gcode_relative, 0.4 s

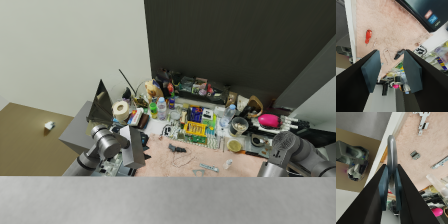R 116 -250 95, 14 -24 -96, 96 28 7, 8. L 322 95 176, 10 -40 -91, 97 25 0, 34. Base. Camera 72 1 875, 56 0 -83, 0 -100 1

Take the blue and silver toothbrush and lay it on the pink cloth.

T1 G91 G1 X12.2 Y36.9 Z-3.0 A6.7 B-2.5 C-17.7 S2.3
